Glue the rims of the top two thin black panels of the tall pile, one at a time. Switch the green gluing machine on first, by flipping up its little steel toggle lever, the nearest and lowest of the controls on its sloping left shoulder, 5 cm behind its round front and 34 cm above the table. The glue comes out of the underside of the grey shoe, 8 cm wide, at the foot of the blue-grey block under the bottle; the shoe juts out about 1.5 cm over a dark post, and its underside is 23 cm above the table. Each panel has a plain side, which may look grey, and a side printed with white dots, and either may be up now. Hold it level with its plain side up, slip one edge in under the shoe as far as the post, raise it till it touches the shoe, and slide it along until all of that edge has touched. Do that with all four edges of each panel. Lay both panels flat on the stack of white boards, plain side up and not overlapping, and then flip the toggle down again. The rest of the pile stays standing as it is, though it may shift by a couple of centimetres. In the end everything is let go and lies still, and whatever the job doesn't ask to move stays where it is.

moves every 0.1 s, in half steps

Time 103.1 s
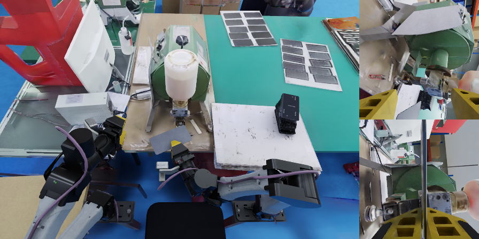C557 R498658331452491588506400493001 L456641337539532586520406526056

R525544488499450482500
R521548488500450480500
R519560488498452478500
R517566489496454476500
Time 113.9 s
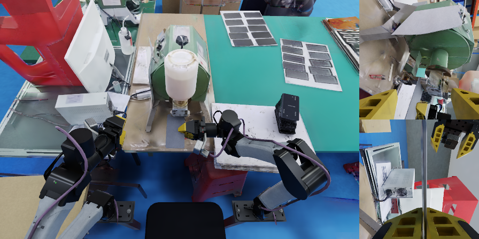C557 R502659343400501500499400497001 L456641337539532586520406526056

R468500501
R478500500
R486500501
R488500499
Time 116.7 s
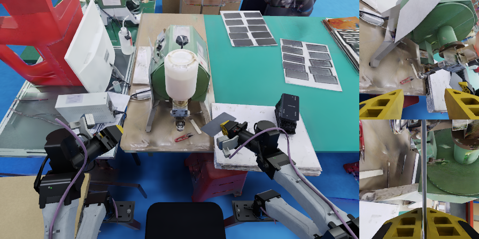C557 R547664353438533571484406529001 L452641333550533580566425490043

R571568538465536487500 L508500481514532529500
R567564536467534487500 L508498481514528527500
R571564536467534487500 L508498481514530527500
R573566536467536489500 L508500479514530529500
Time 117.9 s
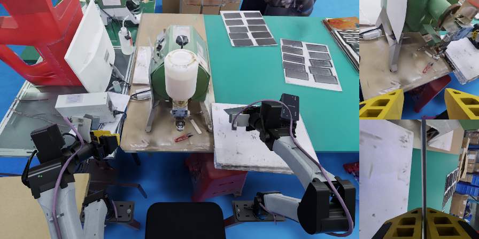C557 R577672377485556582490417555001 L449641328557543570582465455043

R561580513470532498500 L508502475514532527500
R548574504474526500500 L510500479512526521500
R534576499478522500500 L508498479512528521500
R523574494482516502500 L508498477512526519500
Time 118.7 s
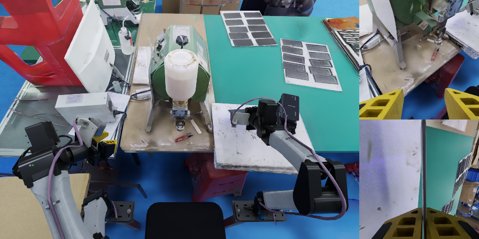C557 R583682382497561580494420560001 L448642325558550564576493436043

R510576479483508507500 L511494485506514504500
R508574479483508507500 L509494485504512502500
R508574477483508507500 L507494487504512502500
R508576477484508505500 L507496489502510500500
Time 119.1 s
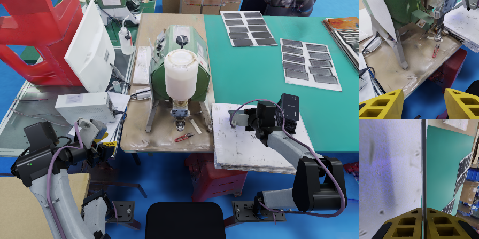C557 R584685382498560580494420560001 L448642324558552563573500432043

R508572475482506504500 L509496489500508498500
R508566475482506504500 L511494489500506496500
R506560474483506507500 L511494491499504494500
R506558472481506506500 L509494493497502492500
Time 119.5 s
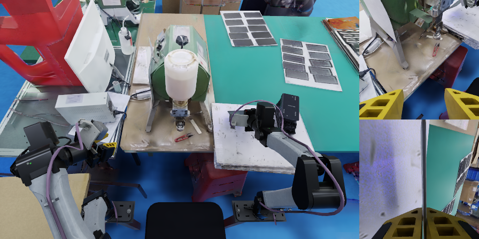C557 R584686383498560580494420559001 L448642324558552562572503430043

R506560472481506506500 L509494493497502492500
R506562470481506506500 L509494493497502492500
R506554474482504504500 L506496497499502492500
R503534482488504503500 L504496498
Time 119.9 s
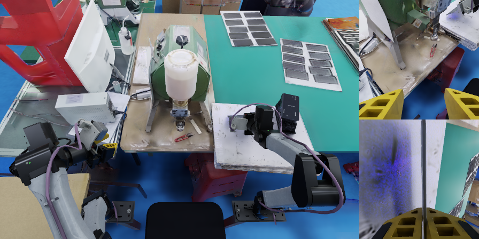C557 R585692380499564576497424564001 L449641323560551561571500430043

R501514492494502501500 L502498500
R499506494 L502498500
R498506496
R498506496
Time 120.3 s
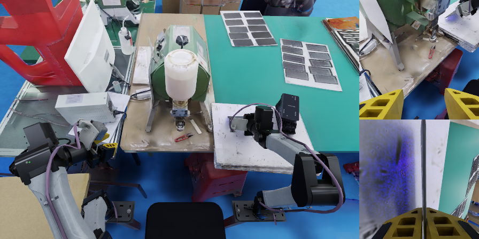C557 R585693379499565576498424565001 L449641323561550561571499429043

R498504498
hold
hold
R500506500
R502510500
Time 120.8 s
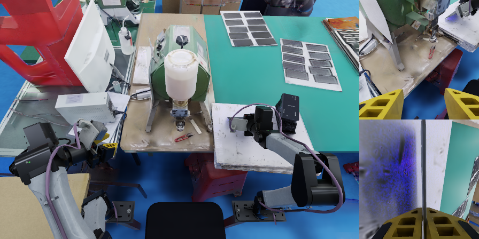C557 R585694379499566575498425566001 L449641323561550561571499429043

R502514500
R500512504
R500500500500500500500
hold
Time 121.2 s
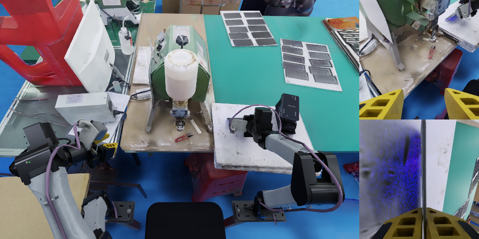C557 R585695379499566575498425566001 L449641323561550561571499429043

hold
hold
R500500500500500500540
R500498500500500500540
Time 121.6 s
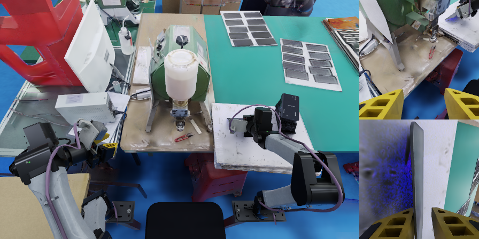C557 R585695378499567574498426567028 L449641323561550561571499429043

R500496500500500500529
R500494502502500500506
R500496494
R499500486
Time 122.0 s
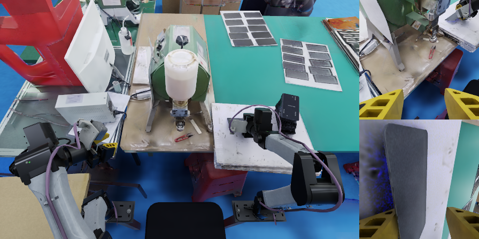C557 R585696377499568573498427568045 L449641323561550561571499430043

R500506476
R500506472
R500498470508500501500
R501496462508500501500
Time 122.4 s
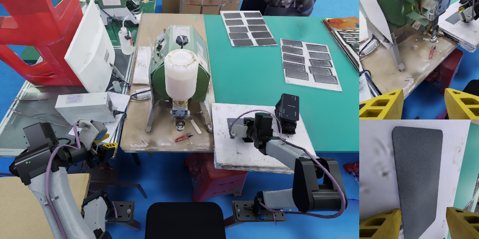C557 R585698372499568573498427568045 L449641323561550561571499430043

R500492454
R500488448
R500462454
R501440460
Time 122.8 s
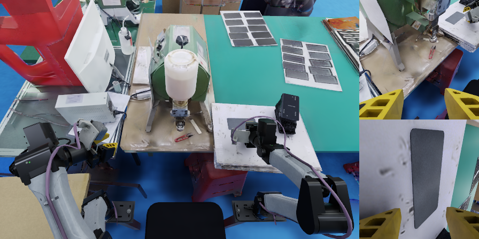C557 R585694365499566575498425566045 L449641323561550561571499430043

R501416468
R500396476
R513406491493514507513
R526432496489528515513
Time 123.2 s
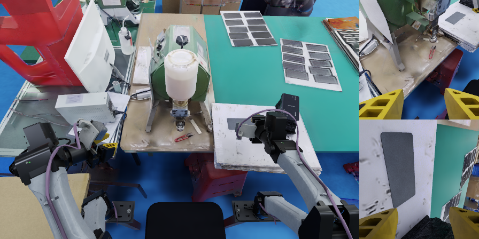C557 R586677364499563577501423563054 L449641323561550561571499430043

R538458497484540523507
R546466500484548527500
R546460504488550529500
R546454508490552529500
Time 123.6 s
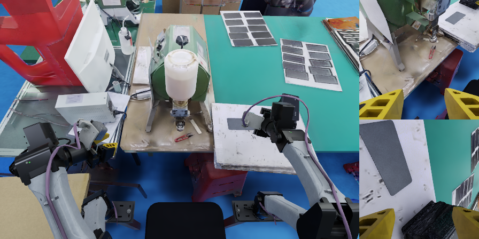C557 R592670365508569572524428566058 L449641323561550561571499430043

R546456508492552529500
R546460508492552529500
R546466506492552529500
R546468506492552529500
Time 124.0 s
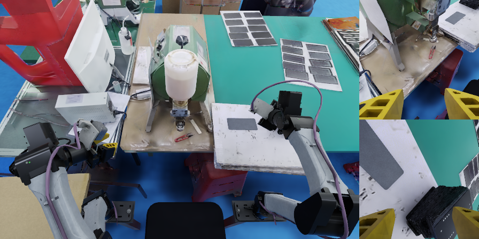C557 R598663367515573567549436559058 L449641323561550561571499430043

R546472508492552529500
R546474508492552529500
R544478506492552529500
R542478505492552529500
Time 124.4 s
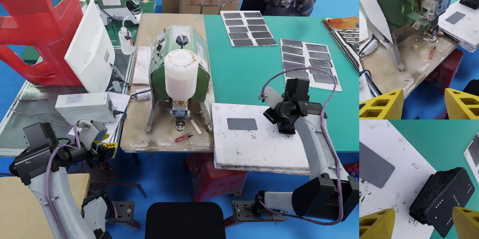C557 R605658370521578559570446546058 L449641323561550561571499430043

R542480503492552529500
R542480505492552529500
R542482503492554529500
R542484503492552529500
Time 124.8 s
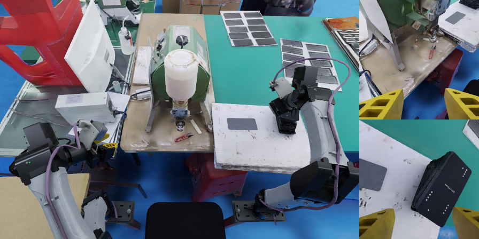C557 R612654373524583551586458528058 L449641323561550561571499430043

R540488501492552529500
R540492501491552531500
R538498501491552531500
R536504501489552531500
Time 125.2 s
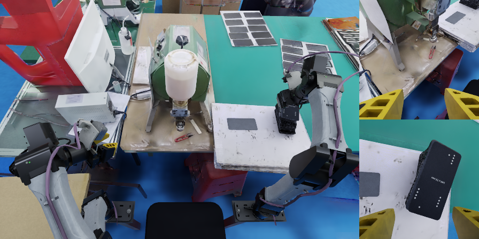C557 R620651375525587542595470505058 L449641323561550561571499430043

R534512503489550531500
R532516503489550531500
R532520503491550533500
R530520502491550533500
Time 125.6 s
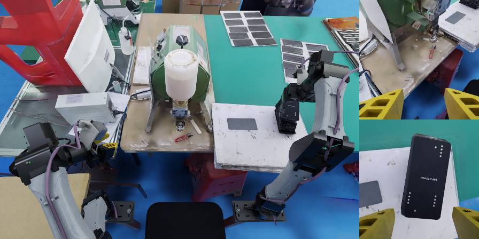C557 R626652377522592533597483481058 L449641323561550561571499430043

R524530500487544531500
R516536497484534527500
R507536493484522521500
R499532490485514515500
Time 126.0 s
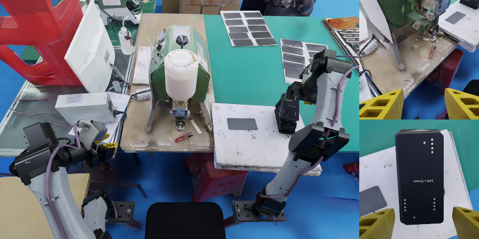C557 R630657378517596524594492466058 L449641323561550561571499430043

R497528490487508511500
R499524494489504509500
R500524498489502509500
R502524498489502507500
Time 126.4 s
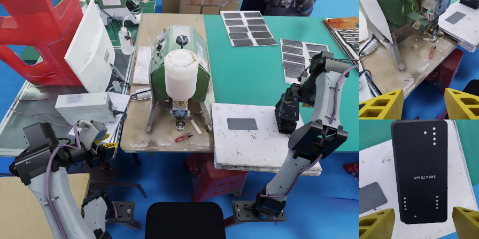C557 R629660378514597519593493464058 L449641323561550561571499430043

R502524498489502507500
R500524496489502507500
R502518496492502505500
R502512496494502505500
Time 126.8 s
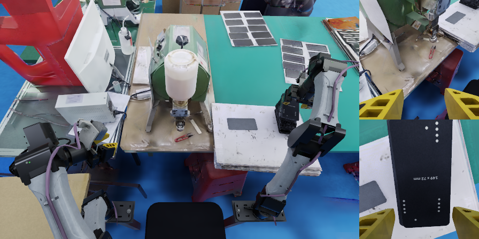C557 R629663378513598515593493464058 L449641323561550561571499430043

R502508496
R502506498
R500506498
R500506498
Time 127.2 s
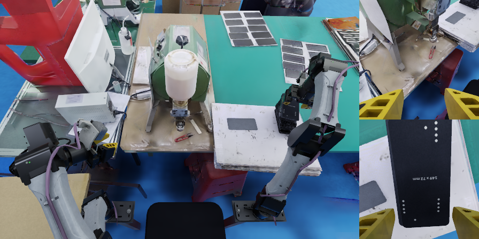C557 R630663378512598514593494464058 L449641323561550561571499430043

R500506498
R500506498
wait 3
R502508500498498500500
R502514500496496502500
R504516500496496502500
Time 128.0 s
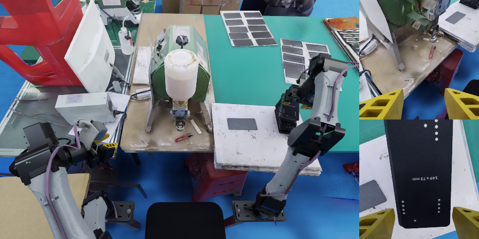C557 R630664377511599513593495464058 L449641323561550561571499430043

R504520498494494501500
R504520498494492501500
R502520498494492501500
R502522498494492503500
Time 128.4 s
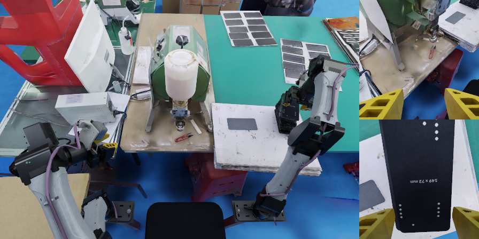C557 R630666377510599512593495464058 L449641323561550561571499430043

R500524498494492503500
R500524496496492502500
R500524498498494500500
R502520500500494500500
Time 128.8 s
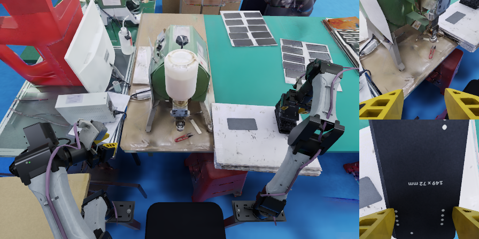C557 R630671376507600507594495465058 L449641323561550561571499430043

R504506504506494497500
R500500500500500500500
hold
hold
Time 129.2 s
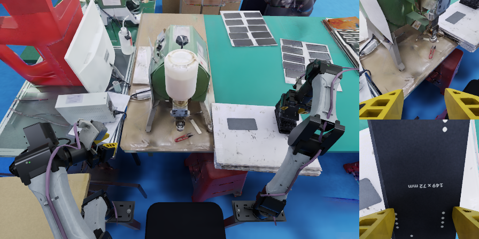C557 R630671377508599507594495465058 L449641323561550561571499430043

hold
R500502498
R500506498
R500506498
R500506498
R500506498
R500506498
R500506498
R500504498
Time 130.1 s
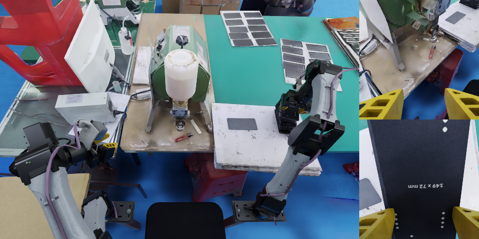C557 R630671377508599507594495465058 L449641323561550561571499430043

hold
hold
R500496500502496498500
R498488500504494496500
R498488500504494496500
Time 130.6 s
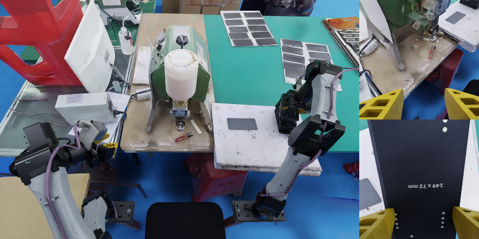C557 R630671377508599508594495465058 L449641323561550561571499430043

R500488500504494496500
R500488500502496496500
R498488500502496496500
R498488498
R500488500
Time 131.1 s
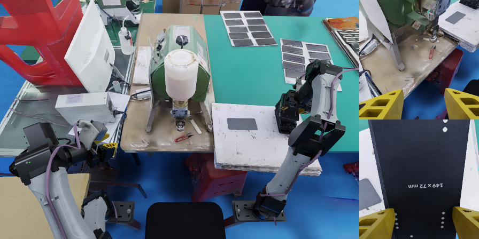C557 R630671377508599508594495466058 L449641323561550561571499430043

R498490500502496498530
R498490500502496498530
R500490500502498498515
R500490500
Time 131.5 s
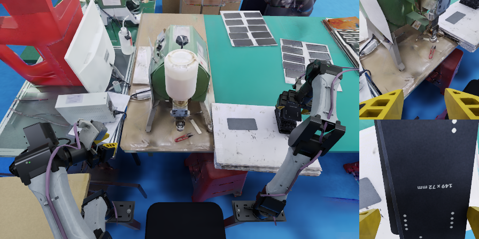C557 R630671377508599509594495467087 L449641323561550561571499430043

R500490500
R500490500
R502494498
R502498498
R502500498
R500506500
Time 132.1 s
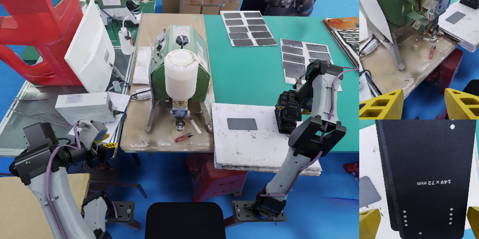C557 R630670376508599509594495467087 L449641323561550561571499430043

R502508502
R502510504
R502506504
R502506504
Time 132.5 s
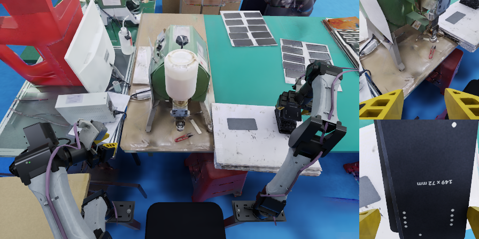C557 R630671376508599509594495467087 L449641323561550561571499430043

R502504504
R502504504
R502504504
R502504504
R502504504
R502504504
R500504502
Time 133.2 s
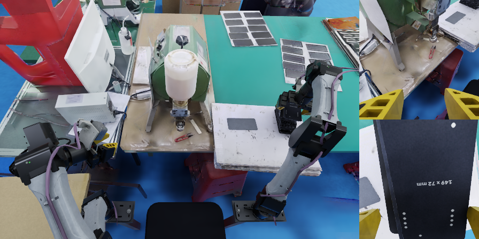C557 R630671376509599509594495467087 L449641323561550561571499430043

R500504502
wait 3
R504502498500500502500
R510502497502500504500
R514502497
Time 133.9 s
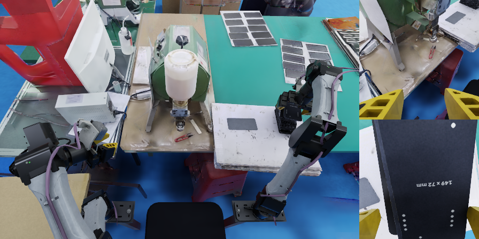C557 R631671376509599510594495467087 L449641323561550561571499430043

R512502497
R508502497
R502502496
R500502496
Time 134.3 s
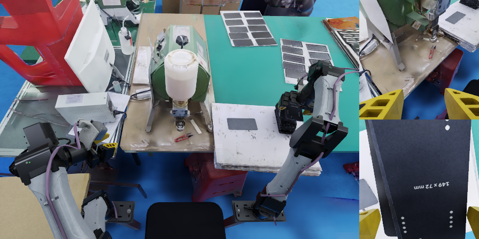C557 R632671376508599511594495467087 L449641323561550561571499430043

R500502496
R500502496
hold
hold
hold
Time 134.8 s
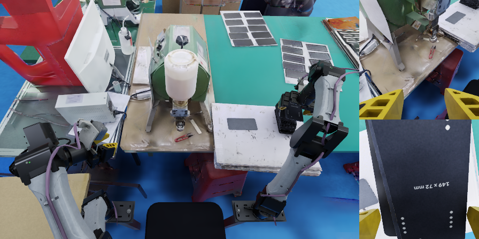C557 R632671376508599511595496468087 L449641323561550561571499430043

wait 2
R500498500500500500500
R500494500504500500500
R500490500504500498500
R500484500506500497500
R500478498506500497500
R500470498508500497500
R500470498508500497500
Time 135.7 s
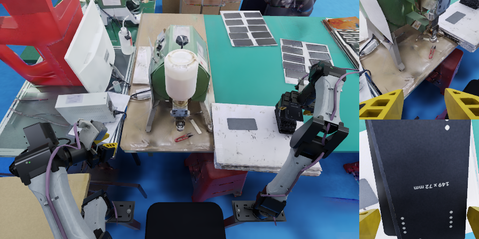C557 R632671376507599511595497468087 L449641323561550561571499430043

R500472498508500497500
R500472500508500497500
R498472502506500497500
R496472502506500497500
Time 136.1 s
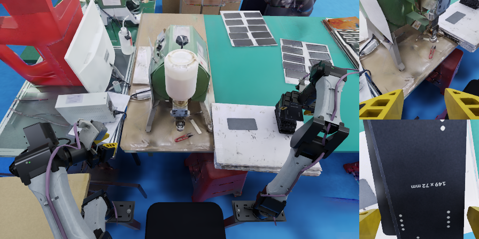C557 R633670376507599512594497467087 L449641323561550561571499430043

R498472502508500495500
R496480500506500497500
R496486498
R496496498
